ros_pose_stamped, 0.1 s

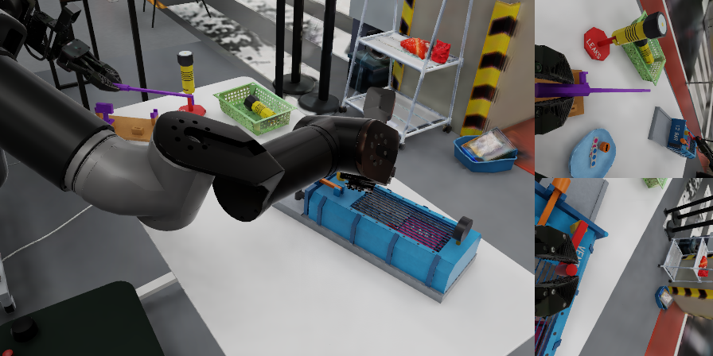R 660 -253 134, 59 48 -65, 63 -77 0, 16. L 324 425 129, 59 -58 -56, -70 -71 0, 17. Camera 63 -853 722, 40 70 -59, 87 -50 0
right_pose: {position: {x: 0.6599, y: -0.2531, z: 0.1341}, orientation: {x: -0.855, y: -0.306, z: -0.395, w: 0.141}}
right_gripper: {position: 0.0163}
left_pose: {position: {x: 0.3239, y: 0.4246, z: 0.1289}, orientation: {x: 0.818, y: -0.335, z: 0.433, w: 0.179}}
left_gripper: {position: 0.0170}

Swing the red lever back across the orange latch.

right_pose: {position: {x: 0.6378, y: -0.2543, z: 0.1339}, orientation: {x: -0.876, y: -0.238, z: -0.405, w: 0.111}}
right_gripper: {position: 0.0108}
left_pose: {position: {x: 0.2987, y: 0.4697, z: 0.1180}, orientation: {x: 0.831, y: -0.317, z: 0.427, w: 0.163}}
left_gripper: {position: 0.0000}
